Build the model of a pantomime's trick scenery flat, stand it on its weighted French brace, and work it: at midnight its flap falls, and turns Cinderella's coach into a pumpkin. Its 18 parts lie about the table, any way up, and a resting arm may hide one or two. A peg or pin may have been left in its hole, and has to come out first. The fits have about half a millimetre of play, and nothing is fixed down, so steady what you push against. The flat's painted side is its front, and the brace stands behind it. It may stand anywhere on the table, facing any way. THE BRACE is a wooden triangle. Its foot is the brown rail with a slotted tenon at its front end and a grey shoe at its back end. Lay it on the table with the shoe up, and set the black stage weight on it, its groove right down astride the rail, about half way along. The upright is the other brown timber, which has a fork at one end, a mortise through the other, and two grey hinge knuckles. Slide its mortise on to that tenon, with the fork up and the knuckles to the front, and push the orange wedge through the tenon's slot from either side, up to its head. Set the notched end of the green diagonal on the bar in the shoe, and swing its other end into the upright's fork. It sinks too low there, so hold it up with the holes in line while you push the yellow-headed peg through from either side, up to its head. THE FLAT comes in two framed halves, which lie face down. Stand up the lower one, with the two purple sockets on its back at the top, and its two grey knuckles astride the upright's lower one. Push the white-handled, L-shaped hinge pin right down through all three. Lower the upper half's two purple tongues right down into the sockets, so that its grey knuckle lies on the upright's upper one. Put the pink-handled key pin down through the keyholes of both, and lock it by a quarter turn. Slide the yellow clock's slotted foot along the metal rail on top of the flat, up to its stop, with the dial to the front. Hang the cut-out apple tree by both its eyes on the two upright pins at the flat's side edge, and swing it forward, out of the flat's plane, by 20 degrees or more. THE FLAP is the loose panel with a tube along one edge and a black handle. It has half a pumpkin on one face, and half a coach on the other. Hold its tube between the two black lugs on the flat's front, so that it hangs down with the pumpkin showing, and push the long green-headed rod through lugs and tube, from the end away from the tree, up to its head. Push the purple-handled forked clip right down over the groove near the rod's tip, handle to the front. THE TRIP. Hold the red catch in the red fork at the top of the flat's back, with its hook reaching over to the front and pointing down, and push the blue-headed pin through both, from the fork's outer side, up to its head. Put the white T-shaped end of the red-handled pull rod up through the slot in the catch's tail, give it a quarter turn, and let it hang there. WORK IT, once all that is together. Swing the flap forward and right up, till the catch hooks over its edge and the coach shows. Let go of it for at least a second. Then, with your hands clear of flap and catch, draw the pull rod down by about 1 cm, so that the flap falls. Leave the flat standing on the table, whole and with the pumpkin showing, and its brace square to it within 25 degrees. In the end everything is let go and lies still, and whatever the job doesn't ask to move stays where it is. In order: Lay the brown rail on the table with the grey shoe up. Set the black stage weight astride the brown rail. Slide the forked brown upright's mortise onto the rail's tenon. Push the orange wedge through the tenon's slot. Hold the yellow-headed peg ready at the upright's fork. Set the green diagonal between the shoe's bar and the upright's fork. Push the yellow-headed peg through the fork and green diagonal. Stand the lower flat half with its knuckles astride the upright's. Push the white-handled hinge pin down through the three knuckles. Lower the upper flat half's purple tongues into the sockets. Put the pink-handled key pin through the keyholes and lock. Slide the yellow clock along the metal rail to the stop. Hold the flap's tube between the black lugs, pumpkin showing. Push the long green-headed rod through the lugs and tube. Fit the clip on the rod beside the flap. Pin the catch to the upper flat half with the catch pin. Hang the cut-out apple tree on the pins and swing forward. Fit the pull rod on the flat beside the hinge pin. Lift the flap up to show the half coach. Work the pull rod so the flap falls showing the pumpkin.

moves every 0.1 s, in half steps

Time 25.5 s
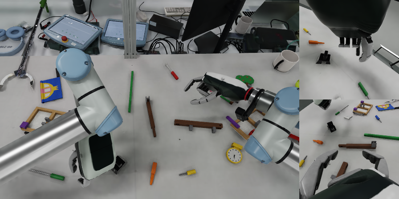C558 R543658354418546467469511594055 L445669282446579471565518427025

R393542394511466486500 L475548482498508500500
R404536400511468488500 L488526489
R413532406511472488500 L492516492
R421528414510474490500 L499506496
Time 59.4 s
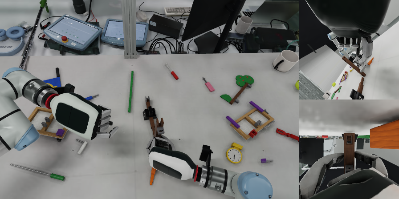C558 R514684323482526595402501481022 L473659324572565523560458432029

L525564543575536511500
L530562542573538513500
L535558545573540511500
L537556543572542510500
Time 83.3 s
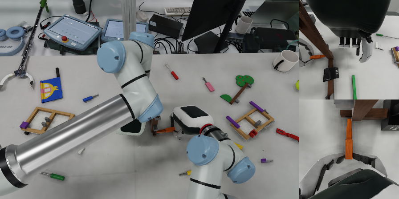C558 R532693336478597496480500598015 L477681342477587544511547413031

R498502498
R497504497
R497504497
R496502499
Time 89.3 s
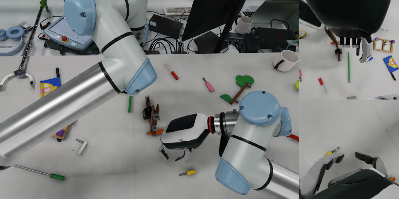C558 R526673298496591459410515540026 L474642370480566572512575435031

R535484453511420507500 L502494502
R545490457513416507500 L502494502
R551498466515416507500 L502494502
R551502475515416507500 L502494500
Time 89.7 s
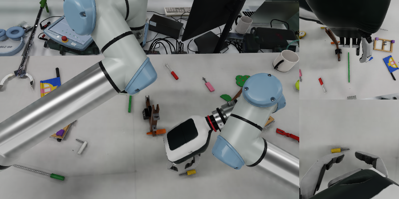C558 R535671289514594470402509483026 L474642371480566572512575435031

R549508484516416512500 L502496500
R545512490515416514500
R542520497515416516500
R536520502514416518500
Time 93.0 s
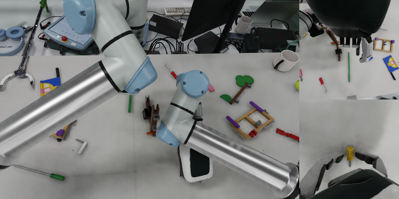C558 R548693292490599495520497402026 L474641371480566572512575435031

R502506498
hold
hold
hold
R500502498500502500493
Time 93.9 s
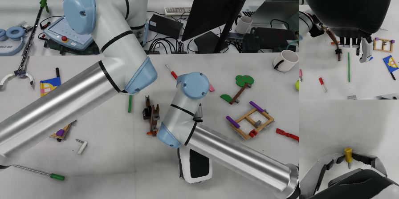C558 R548694291490599495520497402015 L474641371480566572512575435031

R500502498500500500489
R500500498500500500490
R500500500500500500490
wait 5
R500482500
R500462500
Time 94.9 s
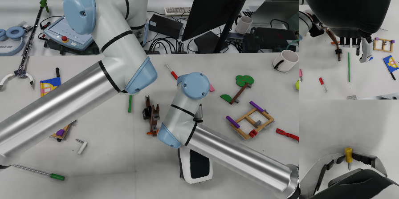C558 R549693291490599495519497402015 L474641371480566572512575435031

R499442504
R498434510502502500490
R494456534509516498490
R491482555515528497490
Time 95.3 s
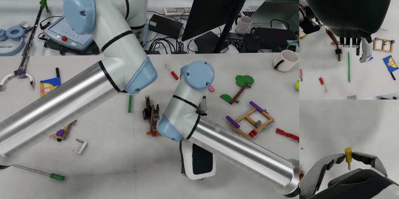C558 R548684294491600498514499401015 L474641371480566572512575435031

R485506591521548497490
R485508609524560495490
R484496626521576497490
R482482625515580499490
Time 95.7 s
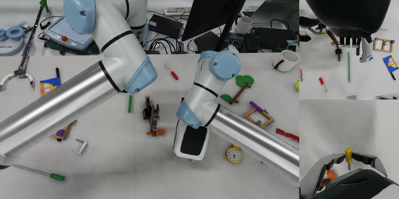C558 R545685311495599513482512402015 L474641371480566572512575435031

R480464616505578505490
R476454605498572510490
R474446588493564513490
R472446580491556514490
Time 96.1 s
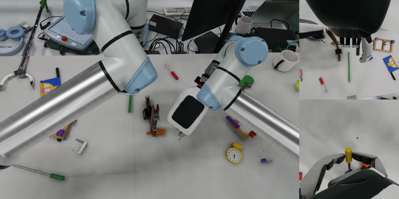C558 R540676332497599515435510425015 L474641371480566572512575435031

R468446569484550515490
R464448570484546517490
R453454582482548516490
R442456591481548518490
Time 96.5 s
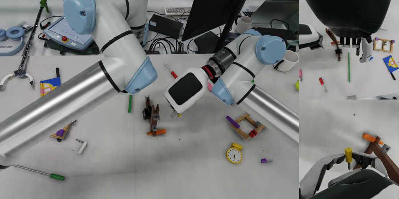C558 R532668346490599506415495448015 L474641371480566572512575435031

R430472607484548517490
R426484617486546515491
R426508629492546508491
R429520632493546505491
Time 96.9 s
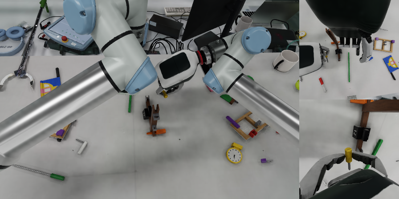C558 R521666364483599501405484472014 L474641371480566572512575435031

R435540631498546498491
R443552626499546494491
R457558615503542486491
R471558602506538485491
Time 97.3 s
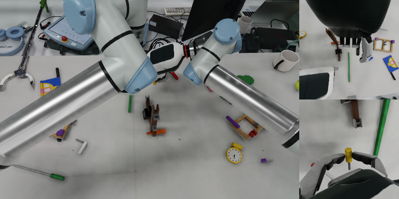C558 R511676390490599506401490504014 L474641371480566572512575435031

R484550578506530483491
R494542564506526483491
R501530541503518486491
R500518527504512491491
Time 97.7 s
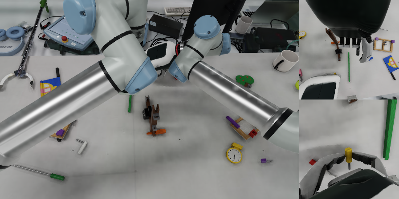C558 R510684401501600510402499519014 L474641371480566572512575435032

R498508510503506497491
R497502503
R496498501
hold
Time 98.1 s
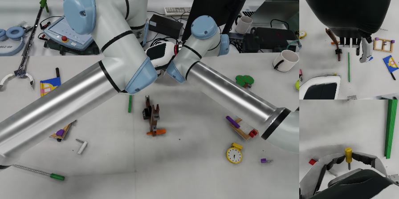C558 R510685402503599511402500521014 L474641371480566572512575435032

hold
hold
hold
R496512499498498500491
R494526499
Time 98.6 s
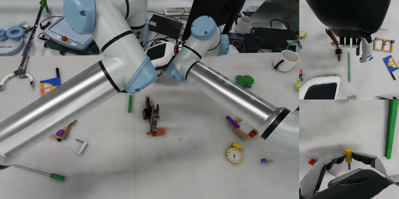C558 R510686402503599510402500521014 L474641371480566572512575435032

R492536498
R492536498498498502491
R496530501
R496524499
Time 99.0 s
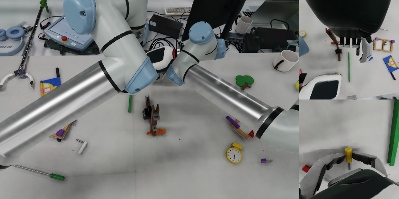C558 R509692402502600509402500520014 L474641371480566572512575435032

R498518498
R498514500
R498508502
R498504502
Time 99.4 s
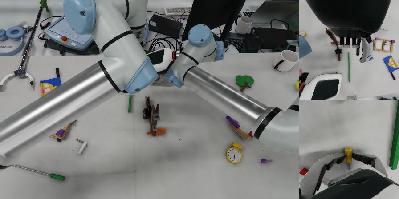C558 R509694402502600509402500520014 L474641371480566572512575435032

R498500500500500500514
R498500500500500500507
hold
hold
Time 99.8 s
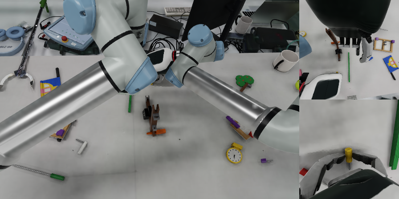C558 R509694402502600509402500520015 L474641371480566572512575435032

hold
hold
R500496498500500500514
R502492498500500500514
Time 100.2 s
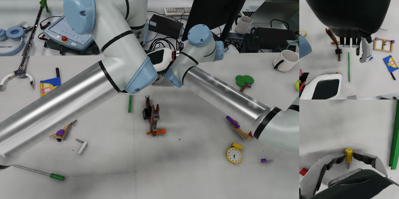C558 R508694401502600509402500520020 L474641371480566572512575435032

R504492499500500500509
R508500500500502500505
R508500502
R508500502
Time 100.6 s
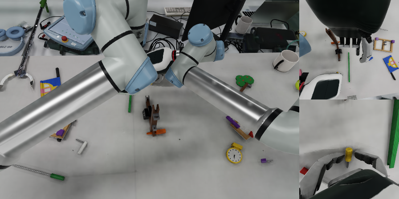C558 R508693401502600509402500520024 L474641371480566572512575435032

R506502499
R506502499
R506502501
R504502501
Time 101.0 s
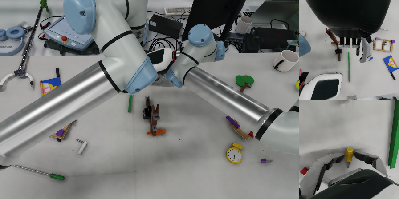C558 R509693401502600509402500520024 L474641371480566572512575435032

hold
hold
hold
R500486500 L499514487495498497496
R500472498 L497526477489496493500
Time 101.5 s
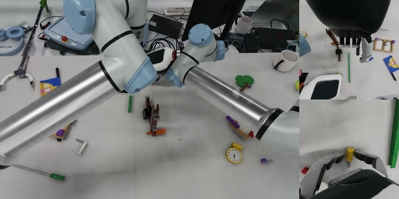C558 R509693401502600509402500520024 L474641370480567572513574434032

R501456496 L495554452476492486500
R501450496 L490572434468488480500
R497432505 L497588413456480469500
R497422514500504502500 L505590405449474462500
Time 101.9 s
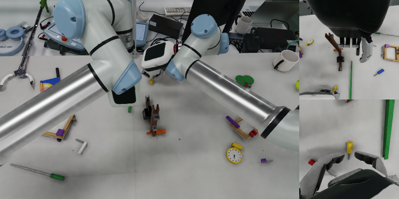C558 R509682401502600509402500521024 L474655357486584553530554421032

R494400536501510506500 L526578414448466451500
R487384550502514509500 L539564429451460446500
R492370564504518511500 L559542468460454440500
R487356567504518511500 L568530497469450440500
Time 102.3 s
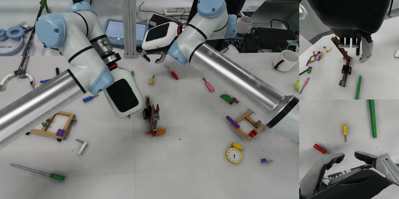C558 R508661410497599510405495530024 L483665346509596525562514423032

R488356561503518513500 L575520542483448441500
R491366555502516511500 L578516571494446443500
R493388541502514511500 L575518601509448453500
R494404534502510509500 L568528608515450460500
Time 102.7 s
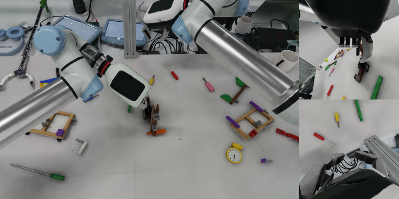C558 R508639420492599511409488539024 L497668360533589530584486448032

R495432521503508507500 L560542616527454473500
R496448516503504505500 L557546618535456479500
R494470509 L539558607540462495500
R495478505 L534554596543468502500
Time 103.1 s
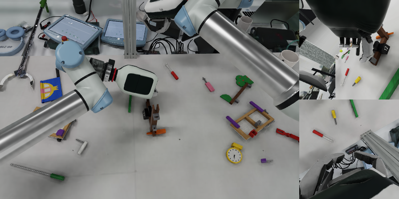C558 R508631423490599513410485541024 L506676381530576558594486469032

R493488503 L519548570539476511500
R496494501 L510542556534480512500
R496496501 L503530531524488512500
R496496499 L501522521517492508500
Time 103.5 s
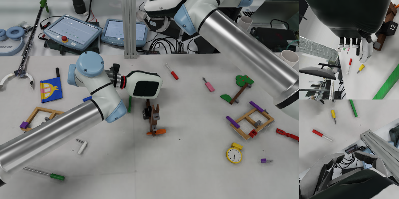C558 R508630423490599513410485541024 L507683391518564575598498479032

R496496499 L501510504507496504500
R496496499 L502506500
L503502497
L501506496
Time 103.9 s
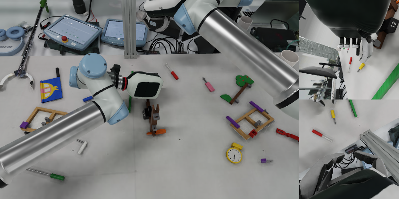C558 R507630423489599513410485541024 L507684392516563576598500480032

L501504496
L501504496
L501504496
L500504498
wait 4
L499506504500502500500
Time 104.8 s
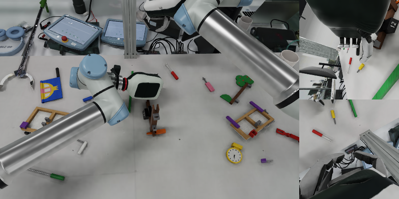C558 R507630423489599513410485541024 L507684391516563576598500480032

L498512510500504500500
L499514514500506500500
L503508521502508498500
L503508521502508498500
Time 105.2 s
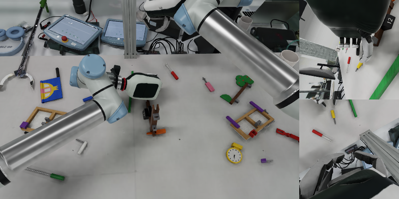C558 R507630423489599513410485541024 L507688393519563576597500476032

L502510519502506498500
L502506519502504500500
L502508519502504500500
L504506519
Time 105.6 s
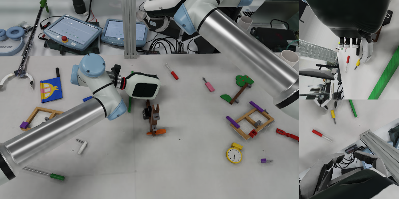C558 R507630423489599513410485541024 L507691396521562576596500473032

L506508518
L507506516
L507504516
L505502513
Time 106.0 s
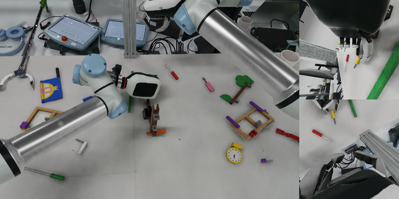C558 R507630423489599513410485541024 L507693398521562576596500473032

L506500512
L502500509
L503500507
L501500506
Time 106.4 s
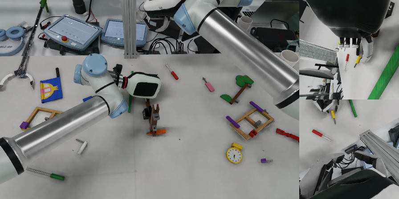C558 R507630423489599513410485541024 L508694399522562576596500473032

L501500506
L499500506
L499498504
L497498503
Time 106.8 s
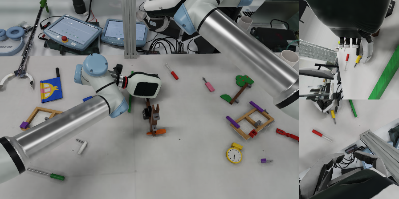C558 R507630423489599513410485541024 L508694400522562576596500473032

L497498503
L497498503
L499498504500500500491
L501500504500500500491
L505502505500500500485
L505502503500500500489
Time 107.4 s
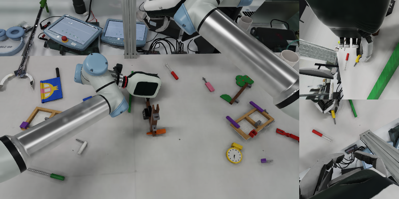C558 R507630423489599513410485541024 L508695401521562576596500473015

L506500501500500500487
L504500501500500498489
L504500501500502498490
L504498499500502498490
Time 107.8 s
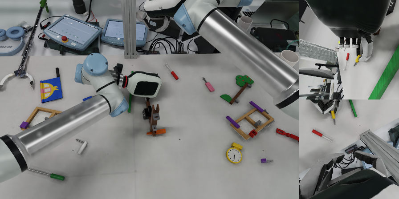C558 R507630423489599513410485541024 L509695401522561576596499473014

L500500498500500500490
hold
hold
L500504498
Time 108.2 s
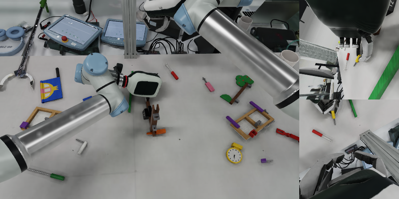C558 R507630423489599513410485541024 L509694401522561576596499473014

L501504496
L500502498
hold
hold
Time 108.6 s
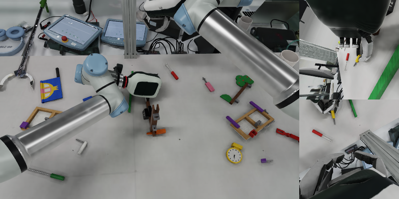C558 R507630423489599513410485541024 L509695401522561576596499473014

hold
L500484500
L500470500
L502444500
L495432503500502500490
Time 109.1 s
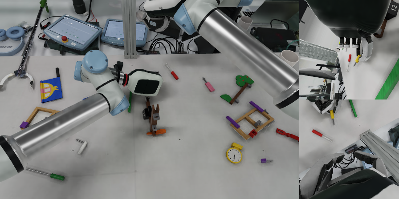C558 R507630423489599513410485541024 L509688400522562576596499473014

R492514490498498500500 L498430481495516495490
R484526482494496499500 L499440461492530492490
R466556459490488498500 L478450425489550493490
R455574445486484499500 L455454408490562498490
